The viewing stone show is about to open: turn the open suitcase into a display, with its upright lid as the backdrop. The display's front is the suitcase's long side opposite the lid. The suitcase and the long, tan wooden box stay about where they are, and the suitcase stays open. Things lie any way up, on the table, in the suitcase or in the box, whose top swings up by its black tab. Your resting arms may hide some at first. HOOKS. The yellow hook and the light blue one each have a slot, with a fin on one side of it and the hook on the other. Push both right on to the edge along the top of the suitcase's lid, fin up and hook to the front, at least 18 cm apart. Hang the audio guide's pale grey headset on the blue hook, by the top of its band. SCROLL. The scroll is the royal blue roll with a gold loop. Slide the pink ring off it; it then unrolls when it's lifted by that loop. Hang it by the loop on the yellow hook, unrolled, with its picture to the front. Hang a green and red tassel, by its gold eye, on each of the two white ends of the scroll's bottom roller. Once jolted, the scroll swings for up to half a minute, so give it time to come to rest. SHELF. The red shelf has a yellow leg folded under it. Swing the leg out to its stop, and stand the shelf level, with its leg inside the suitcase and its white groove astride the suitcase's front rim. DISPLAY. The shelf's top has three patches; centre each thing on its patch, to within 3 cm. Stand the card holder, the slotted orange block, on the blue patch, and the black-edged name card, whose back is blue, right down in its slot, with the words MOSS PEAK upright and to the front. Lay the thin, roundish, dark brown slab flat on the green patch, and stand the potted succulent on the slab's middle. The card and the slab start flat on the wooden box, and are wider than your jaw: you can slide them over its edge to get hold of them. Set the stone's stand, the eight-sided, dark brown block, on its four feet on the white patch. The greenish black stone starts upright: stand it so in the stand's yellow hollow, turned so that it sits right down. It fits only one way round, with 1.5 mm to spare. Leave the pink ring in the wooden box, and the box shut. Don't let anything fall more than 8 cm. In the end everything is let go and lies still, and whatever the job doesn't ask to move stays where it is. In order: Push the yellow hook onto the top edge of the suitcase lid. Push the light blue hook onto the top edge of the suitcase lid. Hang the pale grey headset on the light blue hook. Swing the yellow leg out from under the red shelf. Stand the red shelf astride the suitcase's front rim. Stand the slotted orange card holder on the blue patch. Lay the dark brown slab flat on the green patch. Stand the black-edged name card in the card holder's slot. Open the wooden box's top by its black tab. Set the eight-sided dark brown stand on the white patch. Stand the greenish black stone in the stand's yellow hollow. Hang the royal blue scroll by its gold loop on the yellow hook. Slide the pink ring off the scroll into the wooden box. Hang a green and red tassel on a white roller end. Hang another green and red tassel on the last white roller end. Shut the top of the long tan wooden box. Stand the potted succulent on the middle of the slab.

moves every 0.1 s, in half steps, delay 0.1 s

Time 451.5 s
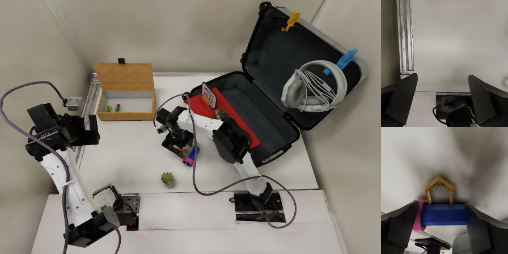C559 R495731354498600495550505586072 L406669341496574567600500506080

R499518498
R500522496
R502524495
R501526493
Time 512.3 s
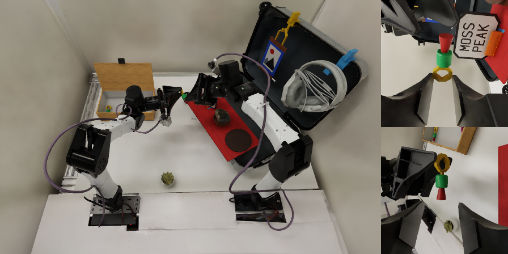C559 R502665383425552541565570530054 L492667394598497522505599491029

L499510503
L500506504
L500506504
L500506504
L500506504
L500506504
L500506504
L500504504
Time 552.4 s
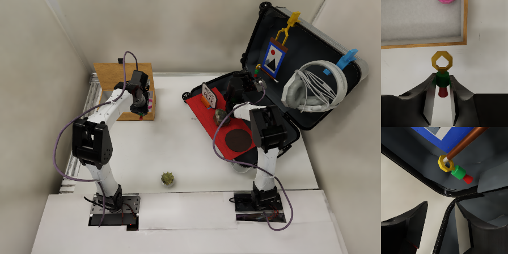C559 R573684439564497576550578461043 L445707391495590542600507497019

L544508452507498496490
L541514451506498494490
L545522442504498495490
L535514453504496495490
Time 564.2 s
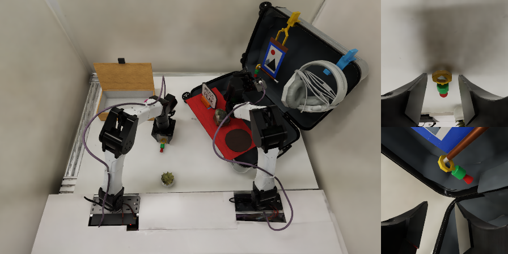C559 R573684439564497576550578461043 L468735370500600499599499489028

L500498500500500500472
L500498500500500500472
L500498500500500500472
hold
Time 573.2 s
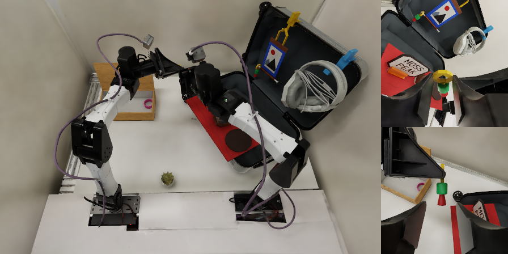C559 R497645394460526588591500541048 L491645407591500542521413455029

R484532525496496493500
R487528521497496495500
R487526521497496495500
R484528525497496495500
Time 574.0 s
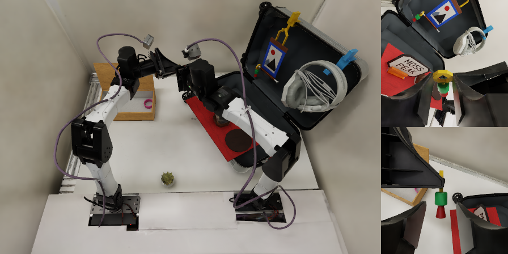C559 R495647398460527588591500541048 L491645407591500542521413455029

R490522515
R491520512
R491520512
R491520512
R491520512
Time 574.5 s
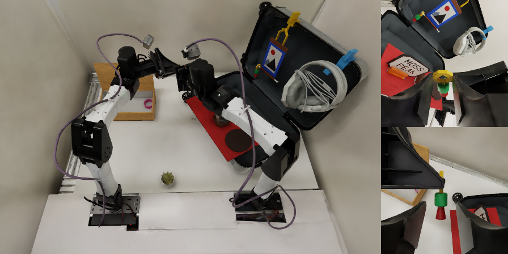C559 R494648399460528587591499542048 L491645407591500542521413455029

R493514508
R496506505
hold
hold
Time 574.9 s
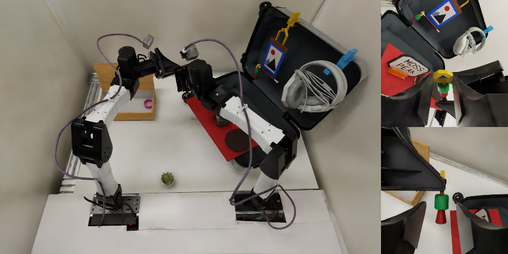C559 R493649400459528587590499543048 L491645407591500542521413455029

hold
hold
R502504499
R502504499
R502504499
R502504499
R502504499
R502504499
R502504499
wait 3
R502502499499500498460
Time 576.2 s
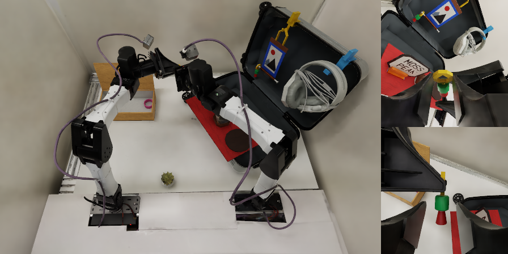C559 R493650400459528587590499543048 L491645407591500542521413455029

R502500499500500500460
R502500499500500500464
R499500498500500500481
R499500498500500500481
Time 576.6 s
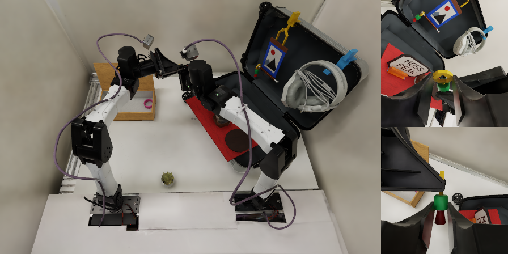C559 R493650400459528587590498543019 L491645407591500542521413455029

R499500498500500500481
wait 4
L500500500500500500520
L500500500500500500520
L500500500500500500519
R499496498
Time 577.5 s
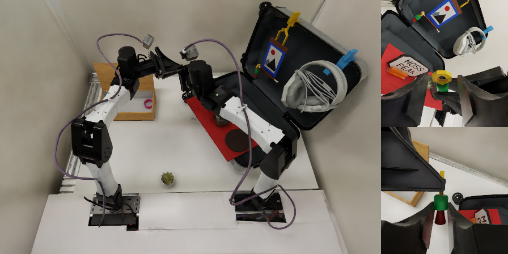C559 R494650400459529587590498543019 L491645407591500542521413455047

R500494500
R500494500
R500494500
R500494500 L477500488
R500494500 L455500477
R501494502 L435502466
R500494500 L421502458
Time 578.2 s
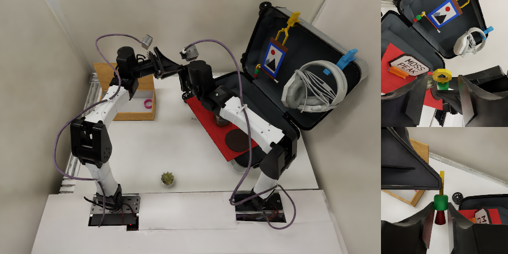C559 R494650400459529587590498543019 L487645406590501544522413456047

R500494500 L431498475506494503500
R500494500 L444500495511490507500
R519496512503510501490 L446506522516480512500
R538494522506518499490 L438518540517468518500
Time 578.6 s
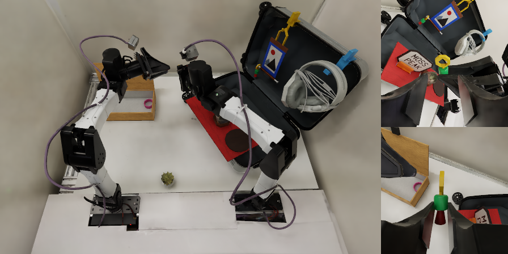C559 R494650401460529587590498542019 L477643404587500548526415454047

R561496534509530500490 L427520550517460522505
R581496546513540499490 L423520555519456526505
R575500540512536500490 L439514542516466523500
R583498538513540499490 L438514540517466525500
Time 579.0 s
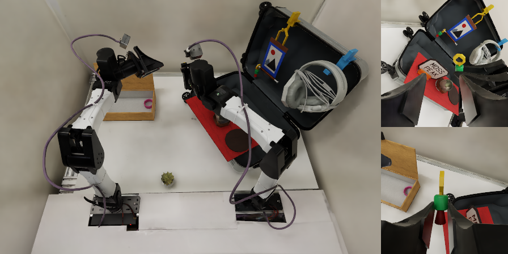C559 R502651406473526593596495529019 L468646412577504563541422454052

R589488535516542500490 L434512542518464527500
R578486527516536500490 L441506533516470523500
R588484526516540500490 L434504537517468525500
R594486525516542500490 L429504538517466530500
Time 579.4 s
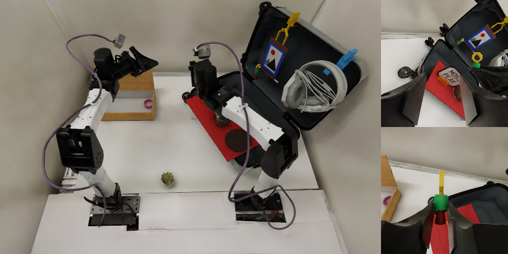C559 R511652411490522597599493512019 L461649418567508573555428457052

R582486518513536499490 L438502533515470526500
R590490518513540499490 L432508534514468529506
R594492516515542498490 L427514537512468533506
R582496511513536499490 L435512532510472529505
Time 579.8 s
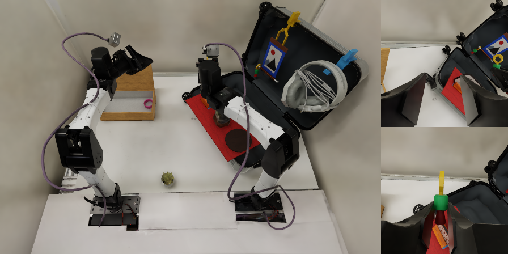C559 R522652414507516598600493494019 L453650423555511583569438462057

R590498509512540498490 L429514533509470532500
R596496508512542498490 L427526537508470535500
R583496504511536499490 L435530532503474530500
R592504501510540497490 L429536538503472533500
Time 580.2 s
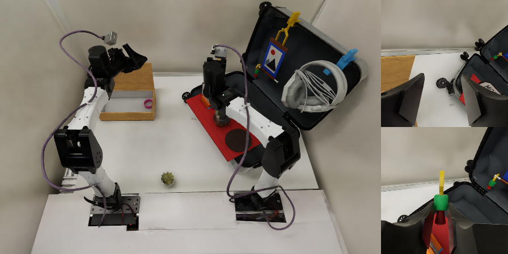C559 R534652417526511596597493475019 L445651426543513589581450469058

R596510499508542498490 L425544542502470536500
R583512497507536496490 L431548541500474532500
R591516494504540495490 L425558542496472534500
R593522493503542494490 L421562543496472537500
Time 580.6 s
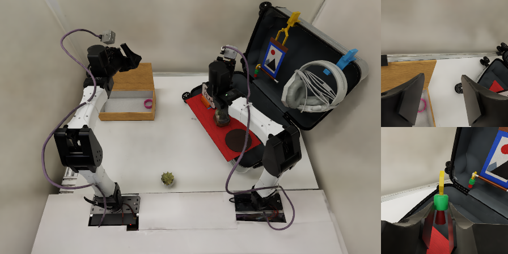C559 R545653417542507590591494458019 L437654431530517594590462478058

R583526492501536493490 L429554538496476534500
R587536492497538490490 L426558540495476535500
R589546491494540490490 L424562541493474536500
R580546491492536491490 L429558538494476533500
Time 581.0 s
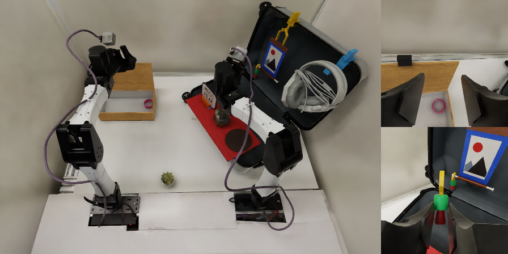C559 R558654416558503581581494442019 L429659436517521596596476488058

R584558489489538488490 L425566538491476537500
R584570489482538485490 L421570540490476540500
R575572490480534486490 L425566538491478537500
R578578488477534483490 L442552528494484526500
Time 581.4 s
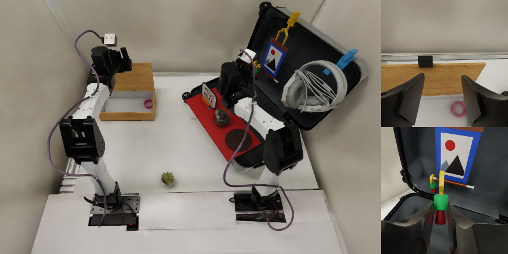C559 R570658415572502569569491428019 L421667441504526596600492498058

R579578485474534483490 L460534515495490516500
R572574485475532484490 L474514510499494510500
R575578483472532484490 L480508509501496506500
R569578479470530483490 L482510508501496506500
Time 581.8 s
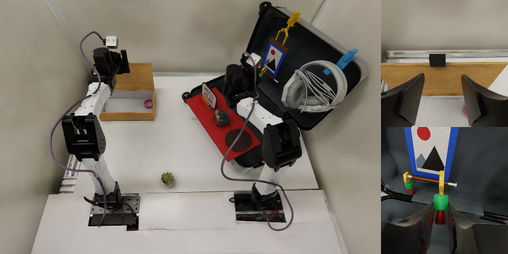C559 R581664413582503557556482419019 L418670442499528596600498502058

R566576479468528484490 L483514507
R548562484473520488490 L485514506
R540556485475516489490 L490512506
R535552485476514490490 L496510505
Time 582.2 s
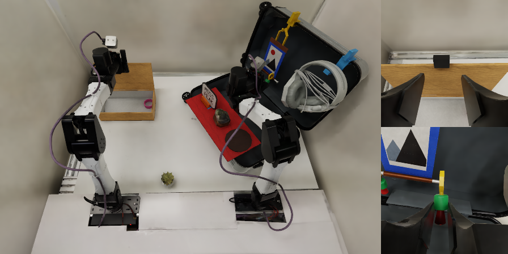C559 R589670411588503547546473415019 L416671442497528596600500503058

R535556485476514490490 L501504502
R533556486476512490490
R529554486477510492490
R524548489477508492490 L503504498
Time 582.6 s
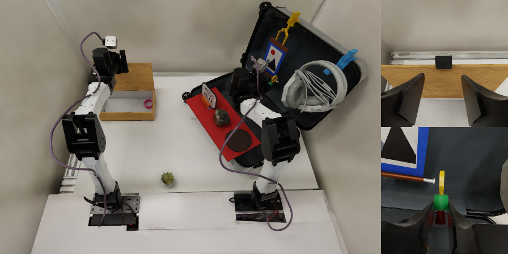C559 R593673410591502542540468414019 L415671443497527596600500503058

R522544490480508493490 L503504498
R522546490478508494490 L503504498
R524548489478510494490 L503504498
R520546491478508494490 L502504496
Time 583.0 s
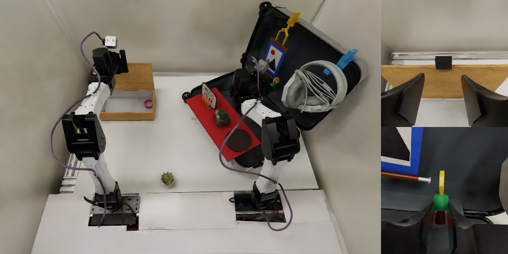C559 R595674409592502539538466414019 L415671443497527596600500503058

R516544491480506493490 L502504499
R510540494481504495490 L502504499
R508536493484502495490 L502504499
R508534493484502495490 L502504499
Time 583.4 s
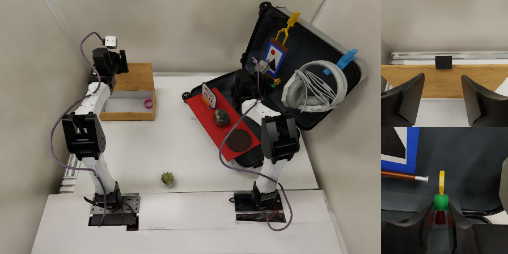C559 R596675409593502538536464414019 L415671443497527596600500503058

R508534493484502495490 L502504499
R506532494485502497490 L502504499
R505524497490502499490
R503510498
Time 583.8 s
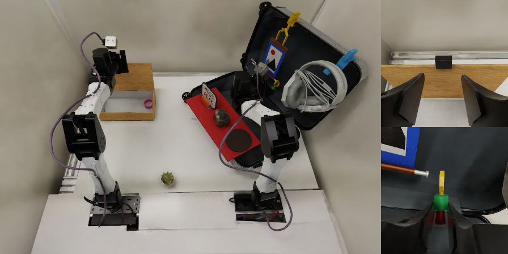C559 R597679408593503537535458416019 L415671443497527596600500503058

R501504497
hold
hold
hold
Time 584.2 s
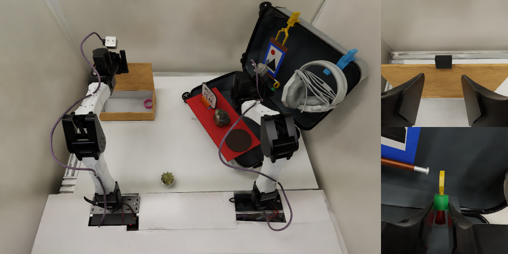C559 R597680408593504537535457416019 L415671443497527596600500503058

hold
R498496501
R498496501
R505498502499498498490
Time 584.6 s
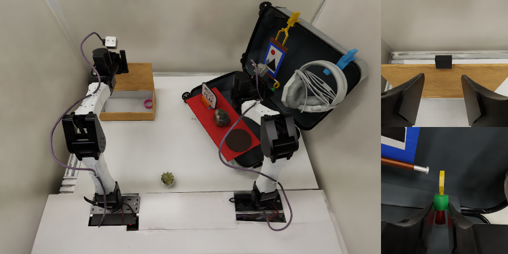C559 R597680408593504536534457416019 L415671443497527596600500503058

R512500505
R520502507496498498490
R524502510
R521504513496496498490
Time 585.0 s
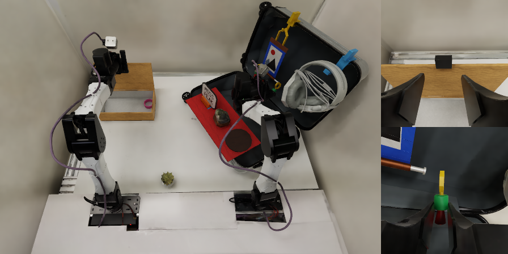C559 R600680407594503535533457416019 L415671443497527596600500503058

R512506514496494498490
R511508515496492498490
R511508515495492498490
R514506517496492498490
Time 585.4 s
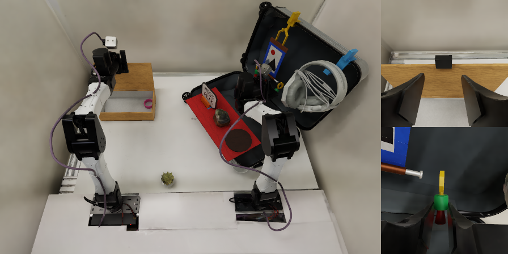C559 R602681408594503535532455417019 L415671443497527596600500503058

R516506516496492498490
R509506516497492499490
R503504514497492499490
R500502512499494498490
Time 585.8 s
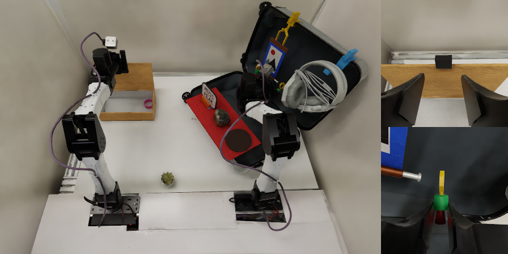C559 R604681408594503535533454418019 L415671443497527596600500503058

R498502513499494498490
R499502510
R499502510
R499502510
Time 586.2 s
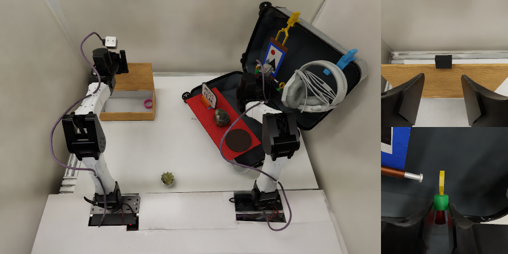C559 R604681409593503536533453418019 L415671443497527596600500503058

R499500507
R500502504
hold
hold
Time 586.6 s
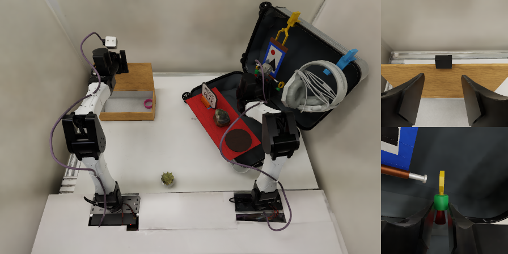C559 R604681410592503538535453419019 L415671443497527596600500503058

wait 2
R498500501498498501490
R498500505498496501490
R496502509498492501490
R494502515498490501490
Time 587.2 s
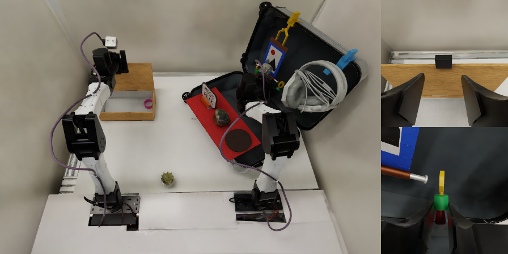C559 R604681411592503539536453419019 L415671443497528596600500503058

R493502516498488501490
R492502518499488503490
R492502518498488501490
R491504517497488502490
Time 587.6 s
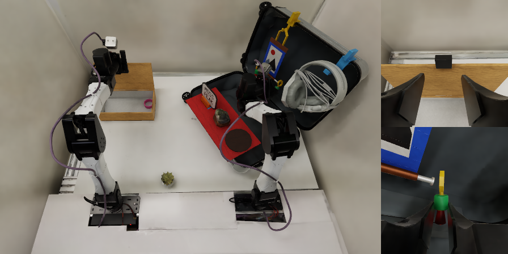C559 R603682413590503544540453421019 L415671443497528596600500503058

R492504514497490502490
R493506511494490501490
R494506510494492501490
R493508508494492501490
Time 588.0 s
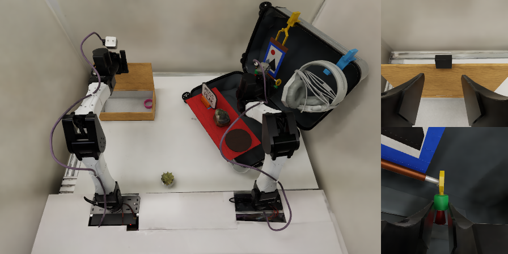C559 R602683415588504548544452424019 L415671443497528596600500503058

R495508507494492501490
R495508507492492502490
R496510505491494500490
R496510505491494500490
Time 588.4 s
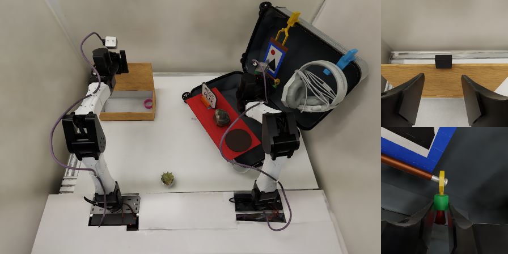C559 R601684416586506551547450427019 L415671443497528596600500503058

R497508502494496501490
R498506501494498501490
R498504501496498500490
R498502501
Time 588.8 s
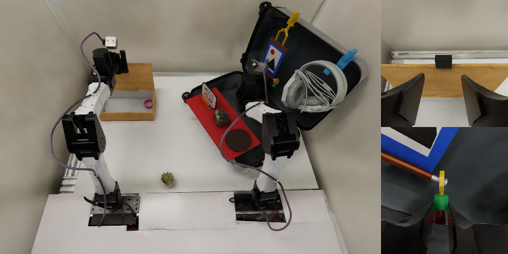C559 R601684417585506553549450428019 L415671443497528596600500503058

R498500501498498501490
R498498501
R498498501501500502490
R498496501504500502490
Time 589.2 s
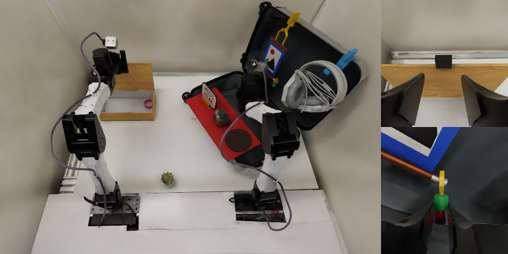C559 R601684417584506554549450429019 L415671443497528596600500503058

R498496501
R498496501
R498496501
R498496501
R498496501
R498496501
R500494500
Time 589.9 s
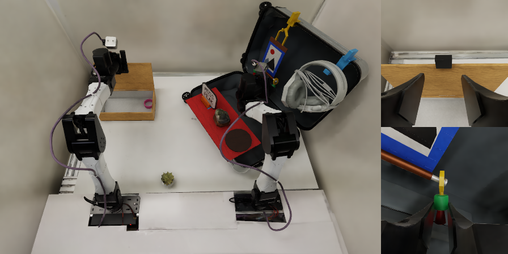C559 R601684417584506554550451428019 L415671443497528596600500503058

R500496500
R500494500
R500494500
R500494500
R500494500
R500494500
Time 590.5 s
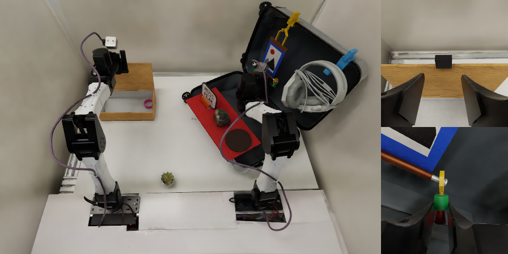C559 R601684417584507554550451428019 L415671443497528596600500503058

R500494500
R500494500
R500496500
R500496500
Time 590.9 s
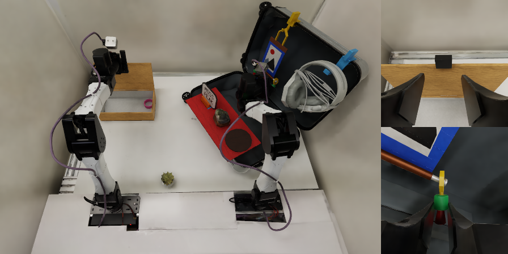C559 R601684417584507554550451428019 L415671443497528596600500503058

R500496500
R500496500
R500496500
R500496500
R500496500
R500496500
R500496500
R500496500
hold
R500498500499500498490
R500500500
R500502500497498499490
R500504500495498498490
R499506498495498498490
R499506498493498499490
R501508497492498498490
R501508497492498498490
R501508497492498498490
R501508497493498499490
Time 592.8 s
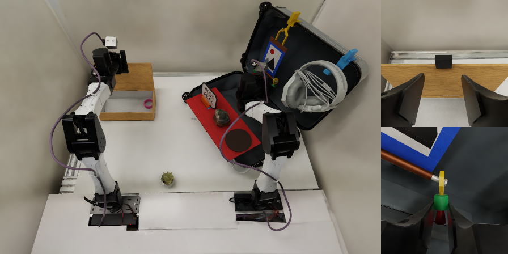C559 R600684417584507554550450429019 L415671443497528596600500503058

R501508497493498499490
R501508497493500499490
R501508497
R501508497
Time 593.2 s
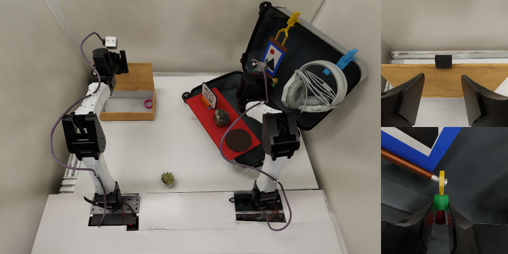C559 R600684417583508555550449430019 L415671443497528596600500503058

R502508499
R502508499
R502506499
R502506499
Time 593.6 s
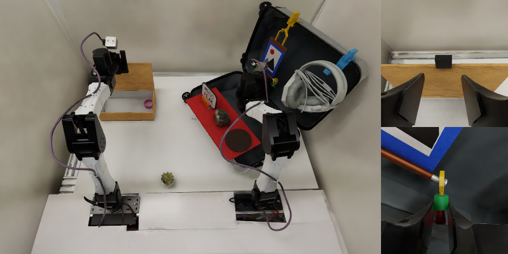C559 R600684417583508555550448431019 L415671443497528596600500503058

R502506499
R502506499
R502506499
R502506499
R502506499
R502506499
R502506499
R502506499
R502506499
R502506499
R502506499
R499504498
R499506498
R499506498
R499504498
R500502500502500499490
hold
R500500500504500500490
R500498500
R500496500506502499490
R496496500507500501490
R494494501507500501490
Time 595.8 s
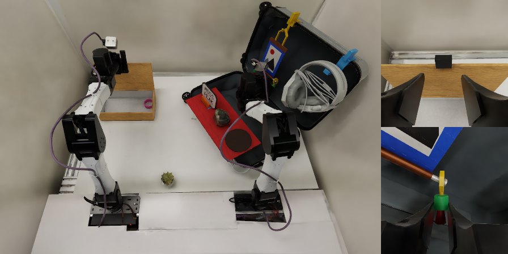C559 R601684417584508554550448430019 L415671443497528596600500503058

R492494502510500501490
R493492504510500501490
R493490504512500500490
R491488505513498502490
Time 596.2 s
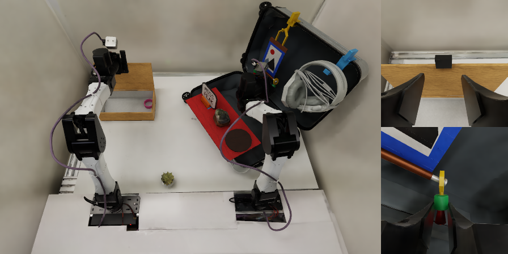C559 R601684417584508553549449430019 L415671443497528596600500503058

R491490505513498502490
R491490505512498500490
R491490505512498500490
R491490505512498500490
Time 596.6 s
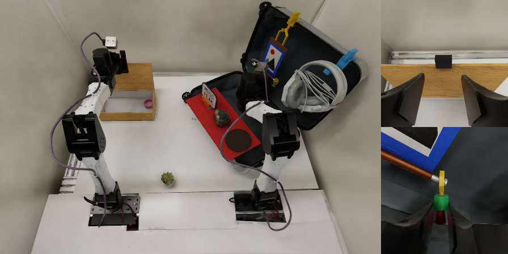C559 R601684417584507553549450429019 L415671443497528596600500503058

R492490507510498501490
R494490506507498501490
R496490505
R497490502
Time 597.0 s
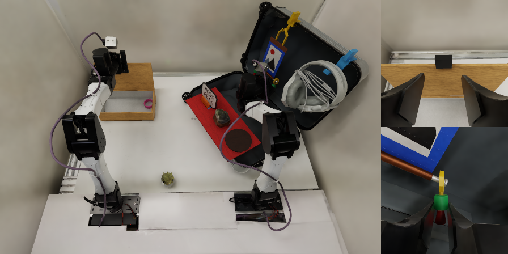C559 R601683417584506553549452427019 L415671443497528596600500503058

R497494502
R497496502
R497496502
R497498502
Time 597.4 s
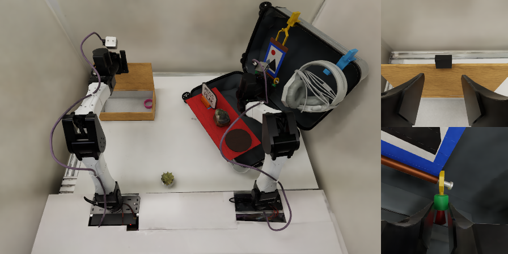C559 R601683417584505553549453427019 L415671443497528596600500503058

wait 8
R500502500
R500504500496498500490
R500504500496498500525
R500504500496498500525
